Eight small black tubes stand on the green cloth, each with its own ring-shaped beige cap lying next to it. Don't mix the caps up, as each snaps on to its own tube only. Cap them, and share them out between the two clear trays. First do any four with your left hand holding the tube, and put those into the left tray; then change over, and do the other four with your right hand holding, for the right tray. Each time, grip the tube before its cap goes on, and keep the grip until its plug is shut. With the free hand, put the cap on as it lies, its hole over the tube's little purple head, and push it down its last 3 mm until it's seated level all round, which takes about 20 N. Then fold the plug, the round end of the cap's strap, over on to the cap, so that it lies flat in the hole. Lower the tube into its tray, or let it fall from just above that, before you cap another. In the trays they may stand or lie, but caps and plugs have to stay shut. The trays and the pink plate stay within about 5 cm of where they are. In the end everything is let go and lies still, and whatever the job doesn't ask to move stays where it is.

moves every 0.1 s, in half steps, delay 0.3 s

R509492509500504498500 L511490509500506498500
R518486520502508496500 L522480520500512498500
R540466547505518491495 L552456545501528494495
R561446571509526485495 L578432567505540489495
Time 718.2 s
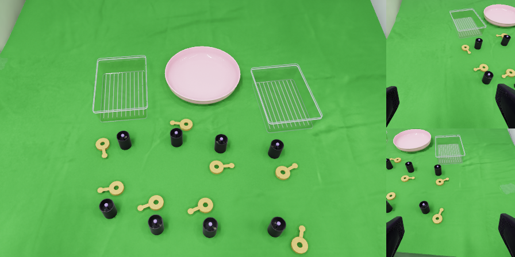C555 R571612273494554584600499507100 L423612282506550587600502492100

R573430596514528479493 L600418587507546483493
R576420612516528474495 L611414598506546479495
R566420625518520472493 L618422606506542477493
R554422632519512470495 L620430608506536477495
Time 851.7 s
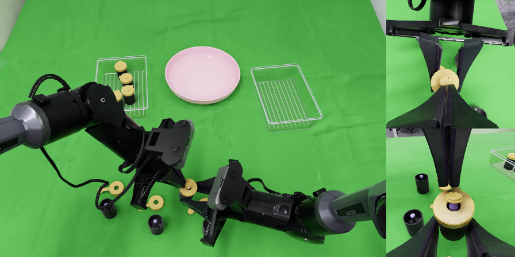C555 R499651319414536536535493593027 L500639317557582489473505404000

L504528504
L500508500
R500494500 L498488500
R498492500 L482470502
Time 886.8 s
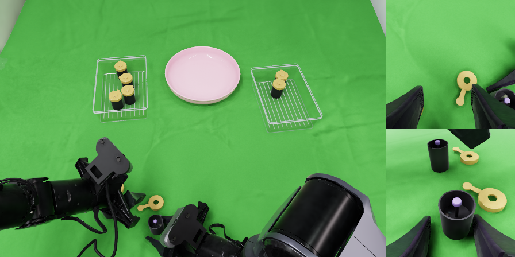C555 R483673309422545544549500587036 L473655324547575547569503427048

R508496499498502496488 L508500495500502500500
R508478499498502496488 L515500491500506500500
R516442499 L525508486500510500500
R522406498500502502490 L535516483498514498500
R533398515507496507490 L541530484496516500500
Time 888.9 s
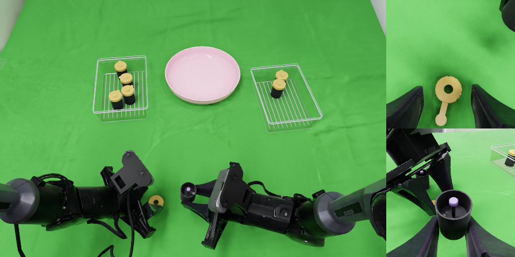C555 R499653318414537536535493593026 L482667322551576539560501420048

hold
hold
hold
L502504502
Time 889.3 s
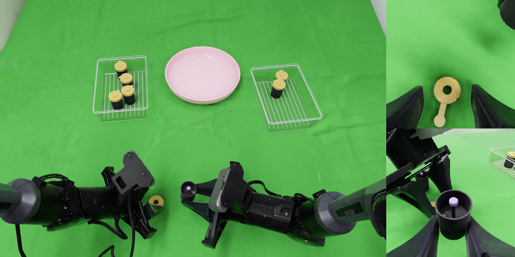C555 R499653318414536536536493593026 L482667322552576539559501420048

L506510503
R500502500 L508518503498502500500
R498502500498500500490 L508526503
L506528501498504500500
L502528500
L500520500
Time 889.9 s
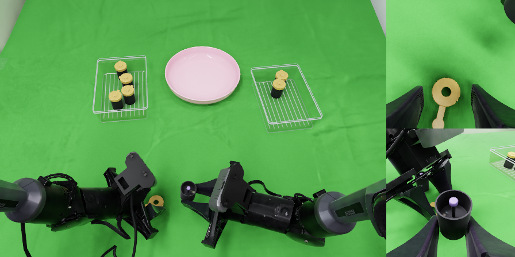C555 R499652318414536536536493593026 L483668322552577538559500420048

L496512502500502502500
L494510501498500502469
L492510499498500502469
L490510499498500504483
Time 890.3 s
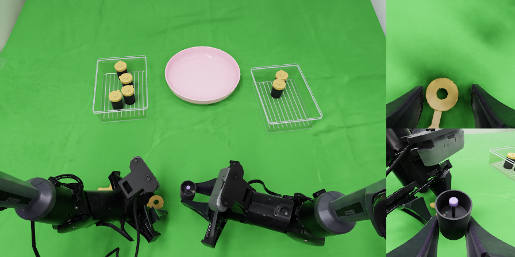C555 R499652319414536536536492593026 L484673322553577537557500418048

L490510499498500504487
L489496495498498504487
L489482495498498502487
L483448493500494502490
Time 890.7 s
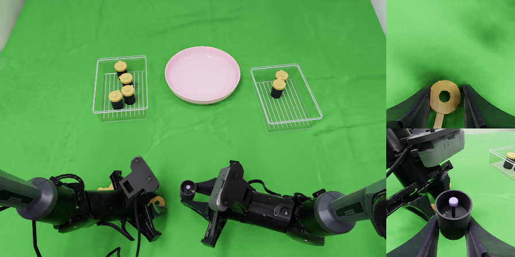C555 R499652319414536536536493593026 L485673322554576537557500418032

L479416492504492502490
L465412513513490513490
L455422532520488524490
L445448553522494540490
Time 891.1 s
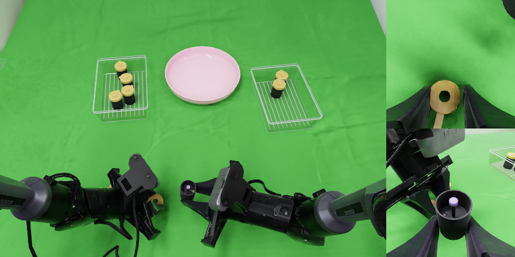C555 R499652319414536536536493593026 L484668323553576538558500419032

L444462567521500550490
L453474555512504547490
L470482527501512536490
L479490512489520535490
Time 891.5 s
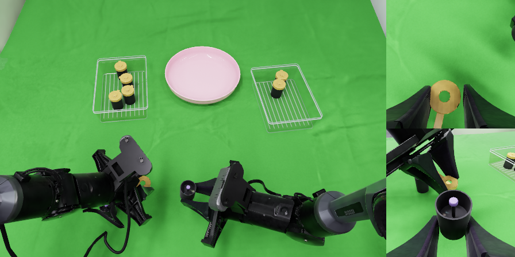C555 R499652319414536536536493593026 L478657329540578548560517422032

L497490492479532530490
L510488477470542527490
L536478457467554513490
L555468443464562501490
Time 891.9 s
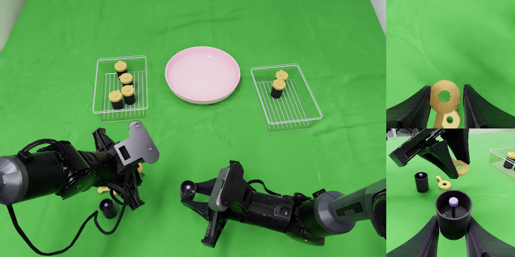C555 R499652319414536536536493593026 L474654334527585546547530417032

L572452435469570487490
L582442432474574476490
L585436436481568468490
L583436440487564465490
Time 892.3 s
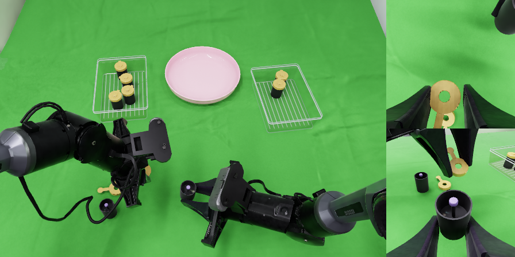C555 R499652319414536536536493593026 L482649329531592523518518403032

L572458451491546471490
L563478460494530478490
L544498472495516488490
L532504477495508494490
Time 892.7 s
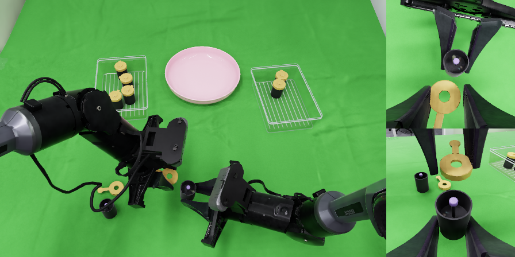C555 R499652319414536536536493593026 L496640321551586500483509402032

L517502486
L509498491
L505496493
L504496496
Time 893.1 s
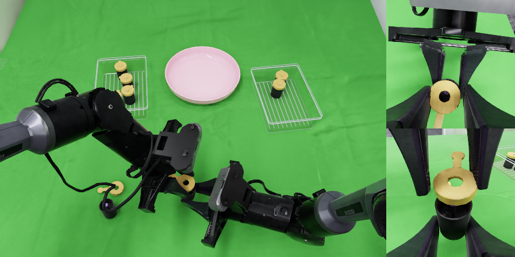C555 R499652319414536536536493593026 L502640317556583493475509404032

L504496496
L504496496
L504496496
L502496496
L502496498
hold
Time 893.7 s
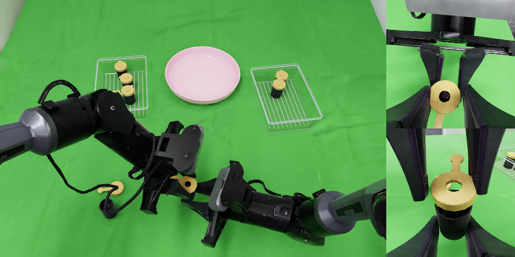C555 R499652319414536536536493593026 L503640317556582492475508404032

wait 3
L500504500
L500508498
L500514500
L498522498
L496526498
L494526497
R494478503505498508490 L481546494495502509490
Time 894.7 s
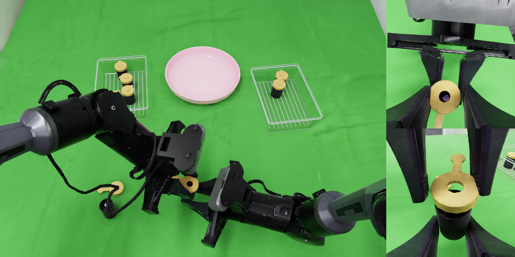C555 R499652319414536536536493593026 L504639317557582492475508404032

R489456507509498515490 L471564489491504515490
R485434507514498523490 L463578485490504519490
R479414510519496530490 L456588480488504523490
R481414510519498530490 L456582480488504521490
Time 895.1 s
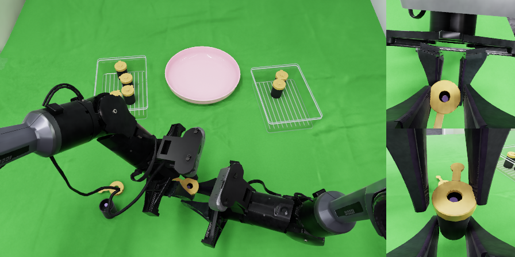C555 R499652319414536536536493593026 L503642317557582492475508404032

R481416510519496528490 L460576482490504519490
R481414510519496528490 L462570481490504519490
R481414510519496528490 L462566481490504519490
R487438507514498519490 L475544486493502513490
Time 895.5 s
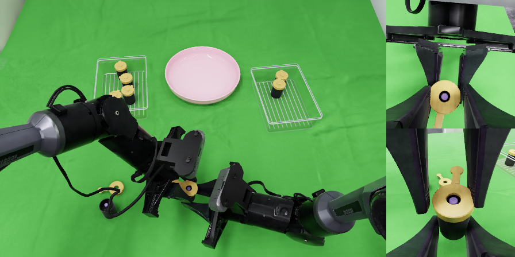C555 R499653318414537535535494593026 L503644317556582491474507404032

R490462505509500511490 L487520491496500504490
R496482500504500504490 L495504494498500500490
R502500498500500498490 L502486500502500496490
L500488498502498498514
L500492498502498498514
L498492500500498498515
L496492498500500500506
